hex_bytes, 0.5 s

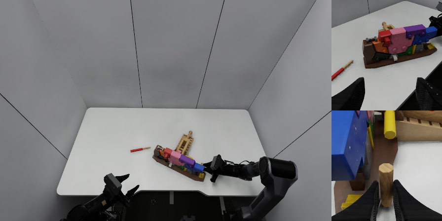R 236 926 359, -73 59 34, 43 1 90, 13. L -126 754 225, 62 44 65, 72 0 -69, 56. Camera 970, 2 77 63, 100 -2 0

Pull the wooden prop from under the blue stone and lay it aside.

7A6A0A6CE52C5A558DFFF8008008008008008006F6
